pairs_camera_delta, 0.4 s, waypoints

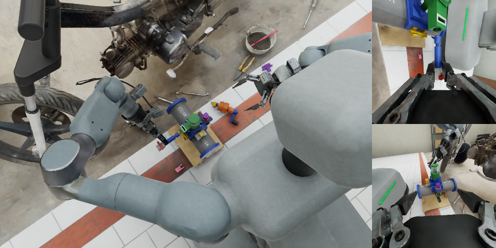R 200 -93 1134, -86 45 25, -39 -88 26, 101. L -78 67 1144, 58 60 56, 42 37 -83, 15. Camera 1376, 0 -25 -97

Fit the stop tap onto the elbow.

R: position x=+0 y=+0 z=+0 rotation rx=+0.1 ry=+0.0 rz=+0.1 grip=+1 | L: position x=+6 y=-8 z=+1 rotation rx=+0.3 ry=+0.5 rz=+0.6 grip=-15
